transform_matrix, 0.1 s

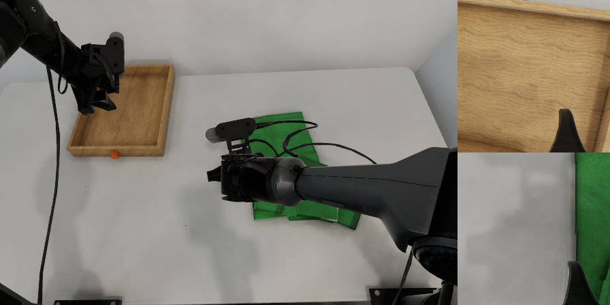R 292 -19 63, 46 -9 -88, 8 -99 14, 29. L 420 262 166, 17 -14 -98, -98 -11 -15, 36. Camera 17 6 621, 49 2 -87, -3 -100 -4
right matrix: 0.884 0.082 0.459 0.292 0.137 -0.987 -0.087 -0.019 0.446 0.141 -0.884 0.063; gripper: 0.029
left matrix: 0.082 -0.983 0.165 0.420 -0.984 -0.106 -0.144 0.262 0.159 -0.151 -0.976 0.166; gripper: 0.036

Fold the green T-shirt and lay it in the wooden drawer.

right matrix: 0.887 0.079 0.454 0.300 0.136 -0.986 -0.095 -0.021 0.441 0.146 -0.886 0.042; gripper: 0.028
left matrix: 0.080 -0.983 0.165 0.420 -0.984 -0.104 -0.143 0.262 0.158 -0.151 -0.976 0.166; gripper: 0.035
